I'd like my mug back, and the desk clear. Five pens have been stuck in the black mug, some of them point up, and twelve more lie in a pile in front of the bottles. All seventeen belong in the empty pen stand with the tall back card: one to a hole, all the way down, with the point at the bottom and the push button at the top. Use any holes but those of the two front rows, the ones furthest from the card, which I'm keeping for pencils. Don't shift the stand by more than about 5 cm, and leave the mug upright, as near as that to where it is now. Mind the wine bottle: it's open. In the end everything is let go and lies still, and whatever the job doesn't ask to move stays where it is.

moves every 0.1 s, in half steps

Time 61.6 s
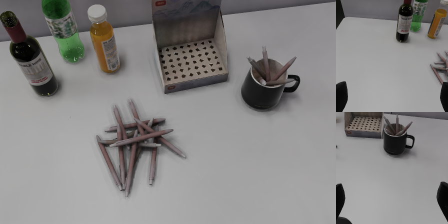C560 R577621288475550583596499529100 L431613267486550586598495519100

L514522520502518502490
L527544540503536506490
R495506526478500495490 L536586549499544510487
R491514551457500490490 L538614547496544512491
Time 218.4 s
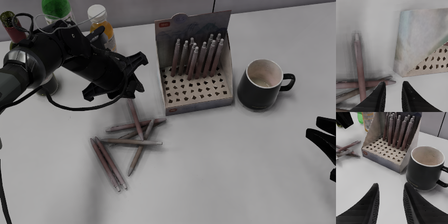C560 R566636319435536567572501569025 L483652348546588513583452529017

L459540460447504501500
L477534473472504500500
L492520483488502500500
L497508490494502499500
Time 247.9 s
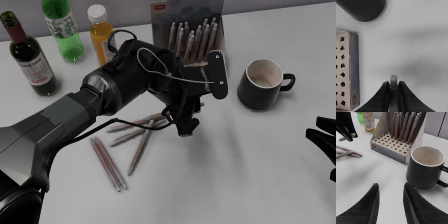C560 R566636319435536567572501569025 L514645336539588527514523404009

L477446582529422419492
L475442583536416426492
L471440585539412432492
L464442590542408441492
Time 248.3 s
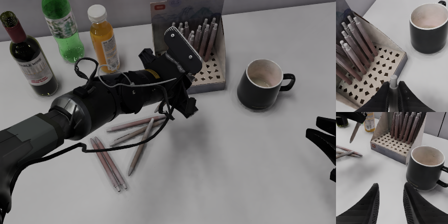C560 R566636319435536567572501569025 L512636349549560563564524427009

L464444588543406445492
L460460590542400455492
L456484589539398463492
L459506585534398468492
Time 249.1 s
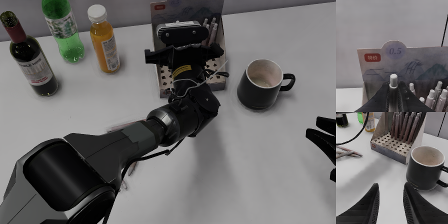C560 R566636319435536567572501569025 L506632375488518598599503512009

L478522544499492504492
L482518528499496504492
L486516516
L493514507
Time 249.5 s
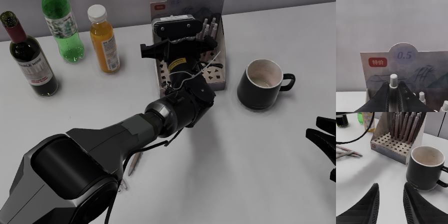C560 R566636319435536567572501569025 L503633379485518597599503514009

L495512505
L495512505
L495512505
L495508505
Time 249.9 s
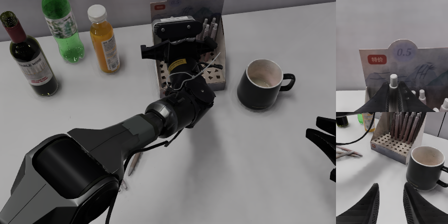C560 R566636319435536567572501569025 L503634379485518597599504514009

L496504503
L497500504
hold
hold
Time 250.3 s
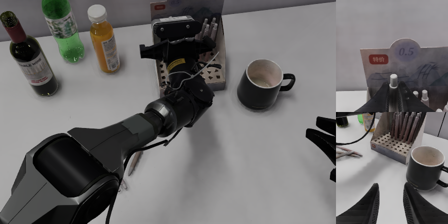C560 R566636319435536567572501569025 L503634380485518597599505515009

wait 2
L501504496
L501506494
L501510496
L501514496
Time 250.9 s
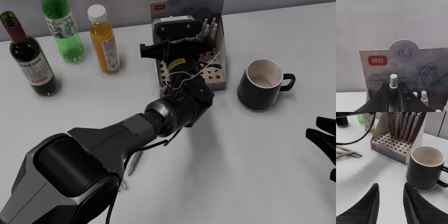C560 R566636319435536567572501569025 L503634380485517597599505514009

L501518494
L501520494
L499522494
L499522494
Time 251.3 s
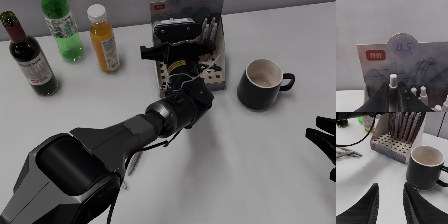C560 R566636319435536567572501569025 L503636380485518597599505514009

L499522494
L497520496
L497516496
L497512494
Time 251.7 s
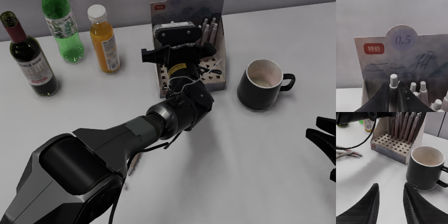C560 R566636319435536567572501569025 L503638380486518597599505513009

L495508493
L495506493
L495506493
L495506495
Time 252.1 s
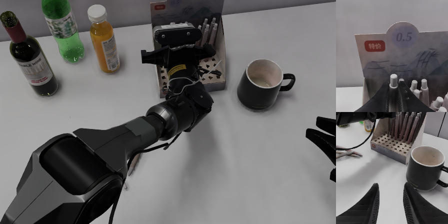C560 R566636319435536567572501569025 L503639380485518597599505514009

L497504496
hold
hold
hold
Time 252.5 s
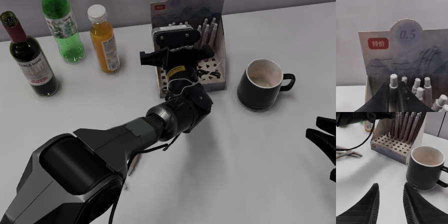C560 R566636319435536567572501569025 L503639379485518597599505515009

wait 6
L500506500
L500514500
L500520500
L500528500
L500532500
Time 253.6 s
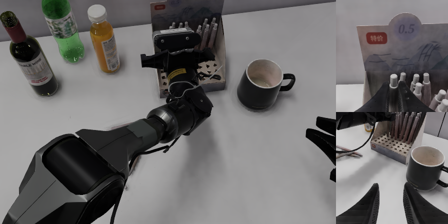C560 R566636319435536567572501569025 L503641379485518597599505515009

L500532500
L500522500498500500514
L498514500498500500509
L500508500498500500505
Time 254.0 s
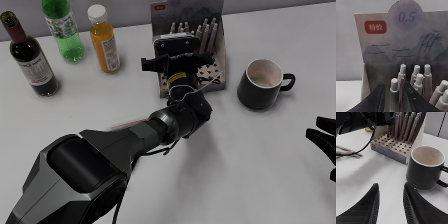C560 R566636319435536567572501569025 L503644379485518597599505515018

L500508500
L500506502
L500506502
L500506500
L502504484
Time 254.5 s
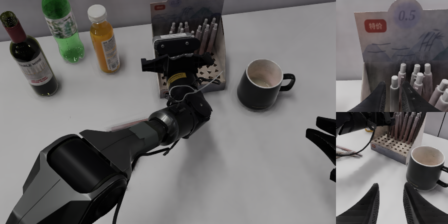C560 R566636319435536567572501569025 L503644379485518597599505514017

L504502468
L502504438492512499500
L501496417485524494500
L493494416468544482500
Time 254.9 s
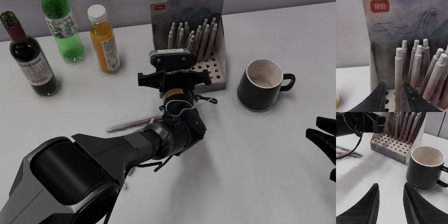C560 R566636319435536567572501569025 L502647368493526596600506506017

L490498422451560473500
L484508421433564469500
L470516419423558470500
L468522409414550481500
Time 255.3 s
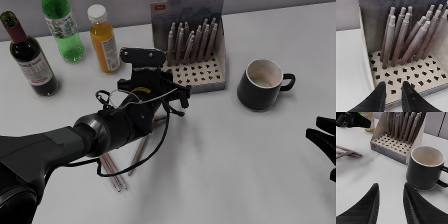C560 R566636319435536567572501569025 L499648356529557577596484475017

L465526399408546494500
L462528392407538518500
L459524394409532534500
L454518403418522556500
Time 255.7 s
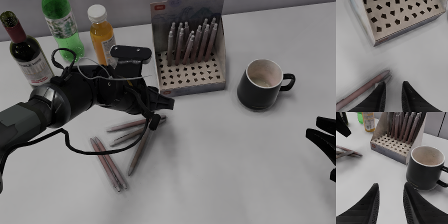C560 R566636319435536567572501569025 L494652340535588531591476466017

L451518409426516569500
L454528419445508565500
L461532428460504555500
L475528456478500531500
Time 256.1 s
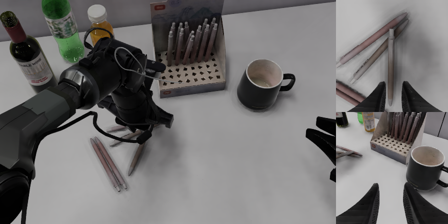C560 R566636319435536567572501569025 L487657328504600501593497464017

L486524480490500515500
L495514495497500506500
L498506500
L500504498
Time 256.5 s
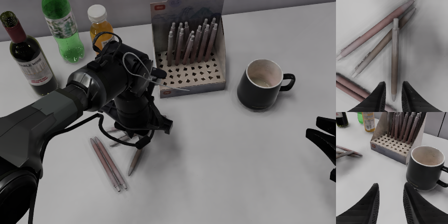C560 R566636319435536567572501569025 L486659327500600499593500464017

L500504498
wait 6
L505528511
L509554521498500502500
L509566523
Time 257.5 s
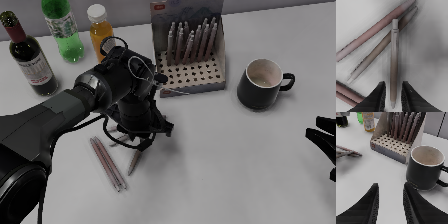C560 R566636319435536567572501569025 L487665327498600497593500464017

L509560523498502500500
L505542521
L504530519
L502520514
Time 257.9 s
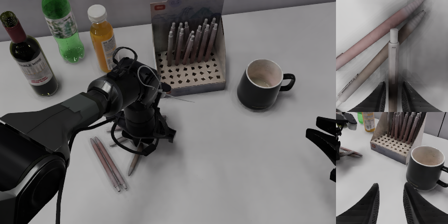C560 R566636319435536567572501569025 L488673328497600495593501464017

L502516514
L500508512
L499502508
L497498508
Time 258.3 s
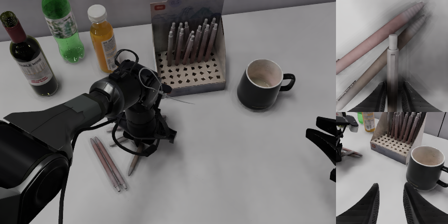C560 R566636319435536567572501569025 L488675329498600496593501464017

L497500508
L497498508
L497498508502500498483
L499500506502500498483
L499500504502500500492
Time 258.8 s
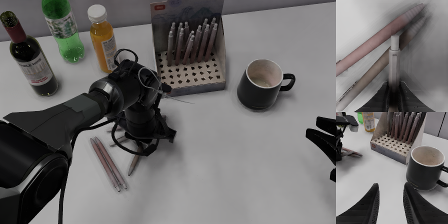C560 R566636319435536567572501569025 L488675329498600496593500463009

L499500504500500500492
L501500504500500500492
L502478502
L500458500502500500492
L520434503507498495492
L539412507513498492492
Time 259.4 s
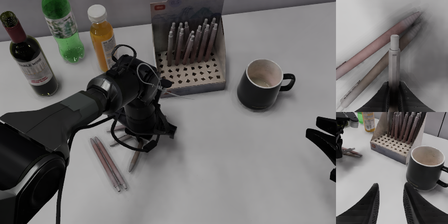C560 R566636319435536567572501569025 L489671331500600499593500463009

L573408516518500486492
L597412517520500484492
L609422516518502484492
L613426515516500484492
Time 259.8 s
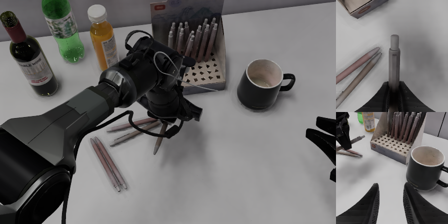C560 R566636319435536567572501569025 L504657336509599512592496462009

L574454506508500489492
L535480494
L508496489
L503500490
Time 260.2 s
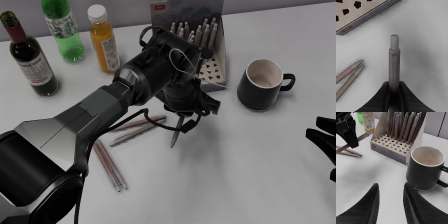C560 R566636319435536567572501569025 L510654337512598515592495461009

L503498490
L503496490
L503496492
L505496495
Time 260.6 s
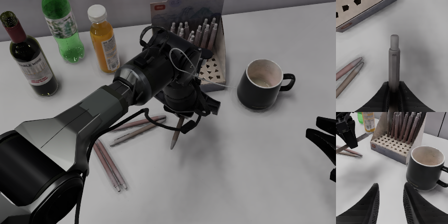C560 R566636319435536567572501569025 L510654337511598514592494462009

L504498497
L503498496
hold
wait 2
L508486515514502486492
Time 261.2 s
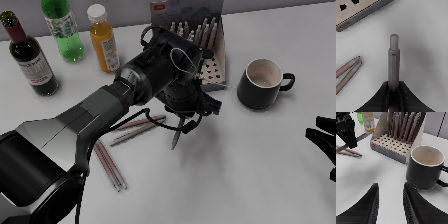C560 R566636319435536567572501569025 L511654336512598514592494462009

L516474530526506469492
L527452556551508450492
L534434579571508439492
L537432602588502441492
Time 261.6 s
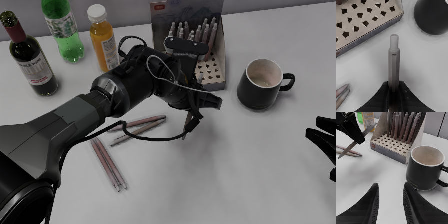C560 R566636319435536567572501569025 L516649343537586536587480456009

L540436612599494450492
L538450614605484465492
L540460610608476478492
L531482605598466495492
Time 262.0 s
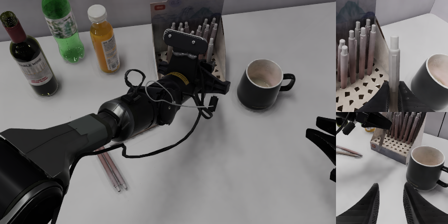C560 R566636319435536567572501569025 L524642360547544576587488453009

L520494597587460501492
L511496588556472503492
L504490581532484502492
L500488561514494500492
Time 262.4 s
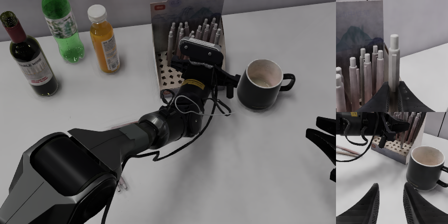C560 R566636319435536567572501569025 L528645373537521591593501462009

L494490548508496501492
L490496529
L489500519
L491498511
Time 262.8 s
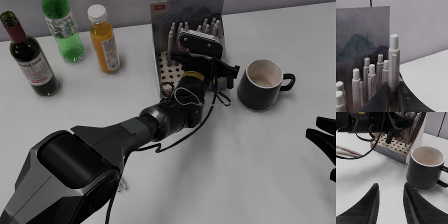C560 R566636319435536567572501569025 L527645377536519591593501463009

L493498507
L493496507
L493496507
L493496507
L495498505
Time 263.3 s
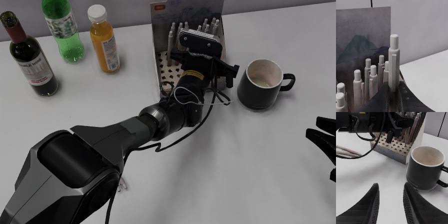C560 R566636319435536567572501569025 L527644378535519592593502464009

L497498504
hold
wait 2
L500502500
L500504502
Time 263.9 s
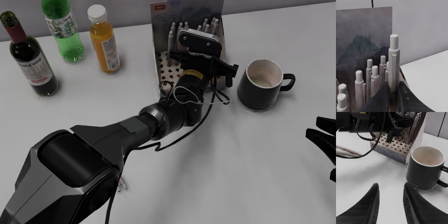C560 R566636319435536567572501569025 L527645378535519592593503464009

L500506502
L500508500
L500508500
L500508500
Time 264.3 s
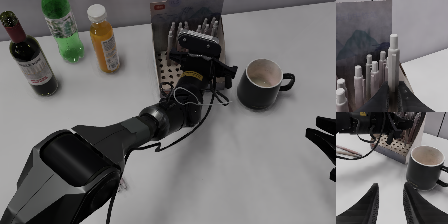C560 R566636319435536567572501569025 L527646378535519592593503464009

L500510500
L500510500
L500510500
L500510500
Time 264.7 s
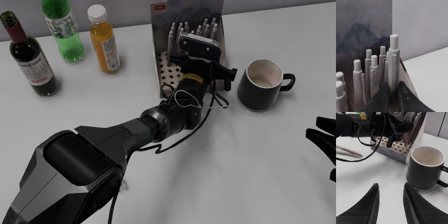C560 R566636319435536567572501569025 L527648378535519592593503464009

L500504500
hold
hold
hold
L500506500
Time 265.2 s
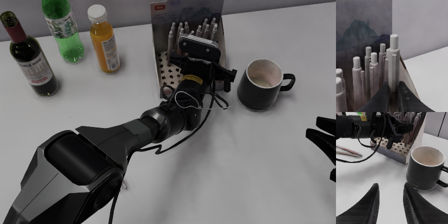C560 R566636319435536567572501569025 L527649378535519592593503464009

L500514500
L500522500
L500526500
L500524500
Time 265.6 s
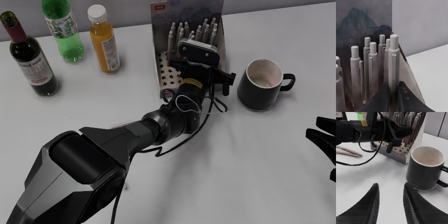C560 R566636319435536567572501569025 L527652378535519592593503464009

L500522500
L500512500500500498514
L500504500500500498509
L500500500502500498506
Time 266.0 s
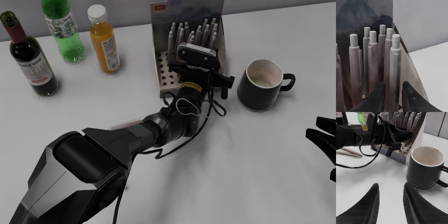C560 R566636319435536567572501569025 L527655378535519592593502464018

hold
hold
hold
L494502483
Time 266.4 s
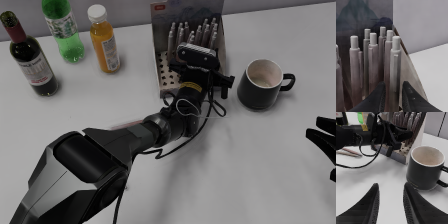C560 R566636319435536567572501569025 L526654378535518592593502464018

L487500464
L469502444478500485500
L459494430456500468500
L450490433434494447500
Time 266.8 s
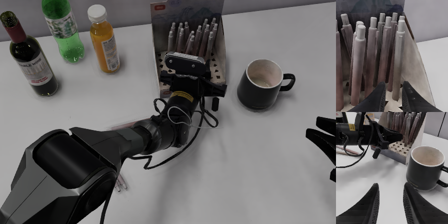C560 R566636319435536567572501569025 L521655369536528589593488466018

L443494440421486437500
L434504447414476434500
L430510449410470434500
L430512447409462438500
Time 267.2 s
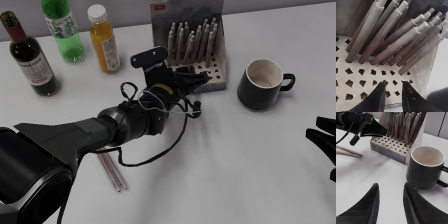C560 R566636319435536567572501569025 L510654362538552576583445496018

L429512444409456440500
L431512443412452444500
L431512441410444446500
L431512441412438450500
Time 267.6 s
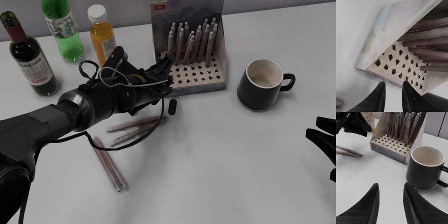C560 R566636319435536567572501569025 L497655355537573557555433549018

L429510440413436458500
L433502445416432463500
L434496447416430467500
L435498445417426473500
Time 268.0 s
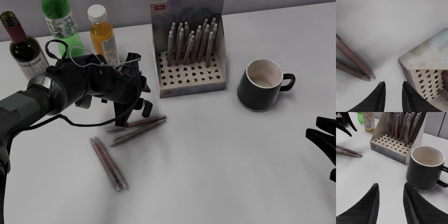C560 R566636319435536567572501569025 L486657348535587534514459590018

L433498443416426477500
L437504445429436485500
L441510446441450490500
L461520461462472495500
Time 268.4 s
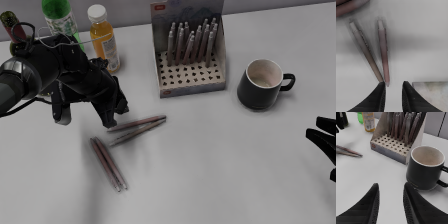C560 R566636319435536567572501569025 L475657341533593514477493597018

L481526473480488497500
L498522482490498499500
L505518480492500499500
L504512484494502499500
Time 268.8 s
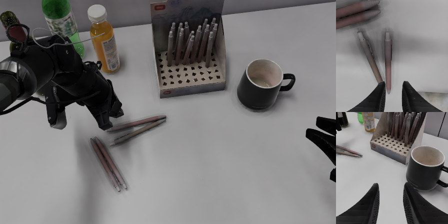C560 R566636319435536567572501569025 L473658340533594512474497596018

L504510484494502499500
L506510485494502499500
L506510485494502499500
L506508487494502499500
L505506491
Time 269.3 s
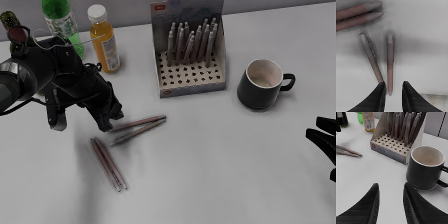C560 R566636319435536567572501569025 L473659339533594511473498596018

L505504493
L503502494
L503500496
hold
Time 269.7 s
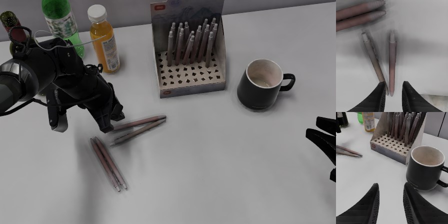C560 R566636319435536567572501569025 L473660339533594510473499596018

hold
hold
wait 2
L496534501
L494572503
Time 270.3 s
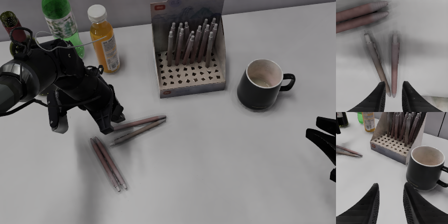C560 R566636319435536567572501569025 L474662338533594508474501597018

L495582505
L497576510
L496550512
L496536512
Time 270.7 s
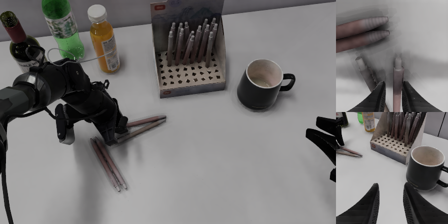C560 R566636319435536567572501569025 L474673338534594508475501597018

L497522508
L496514503
L496510501
L496506503
